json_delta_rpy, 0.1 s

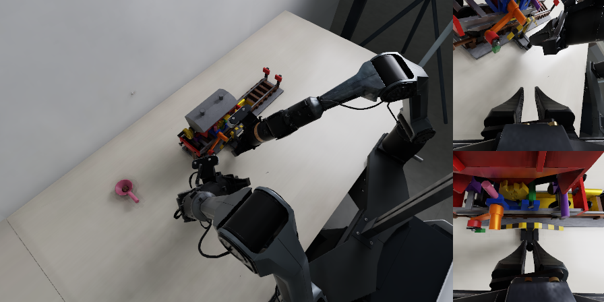R 385 2 48, 51 -2 -86, -4 -100 0, 13. L 317 136 57, 6 -72 -69, -69 -53 50, 22. Camera 103 413 797, 34 -40 -85, -76 -65 0

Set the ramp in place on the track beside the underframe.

{"right": {"position": {"x": 3.3, "y": -0.1, "z": 0.0}, "grip": 0.00}}
